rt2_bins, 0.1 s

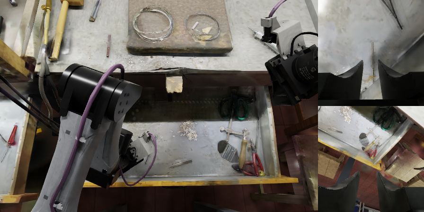R 291 -250 99, 21 13 -97, 50 -87 -1, 34. L 200 152 -229, 30 -22 -93, -84 -52 -15, 30. Camera 100 43 531, 37 -3 -93, -2 -100 2

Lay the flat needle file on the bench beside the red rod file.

0 128 128 128 128 128 128 154 128 128 128 128 128 128 167
